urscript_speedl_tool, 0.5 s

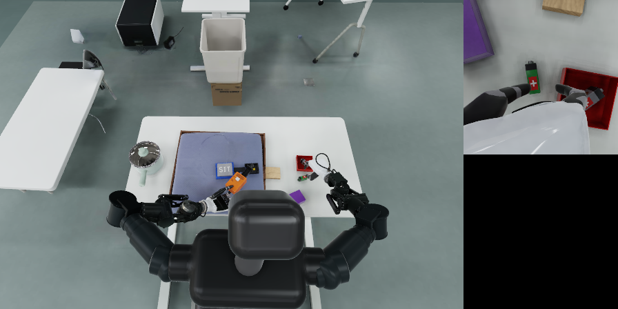R 359 1182 586, -32 95 -2, -12 -3 99, 30, tips 9 154 164, 7 200 172, -6 152 121, -27 157 118, -48 161 114. L -13 1080 461, 65 -21 73, 15 98 15, 41, tips 37 121 189, 41 177 195, 43 128 145, 61 132 143, 79 133 137. Camera 1241, -1 86 50, 100 1 0

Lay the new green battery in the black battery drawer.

speedl(in_tool([0.010, -0.019, 0.017, 0.12, -0.08, -0.25]), a=5) # right
rq_move(114) # right
set_thumb([0.000, 0.000, 0.000]) # right
set_index([0.000, 0.000, 0.000]) # right
set_middle([0.000, 0.000, 0.000]) # right
set_ring([0.000, 0.000, 0.000]) # right
set_little([0.000, 0.000, 0.000]) # right
speedl(in_tool([0.000, 0.000, 0.000, 0.00, 0.00, 0.00]), a=5) # left
rq_move(255) # left
set_thumb([0.000, 0.000, 0.000]) # left
set_index([0.000, 0.000, 0.000]) # left
set_middle([0.000, 0.000, 0.000]) # left
set_ring([0.000, 0.000, 0.000]) # left
set_little([0.000, 0.000, 0.000]) # left
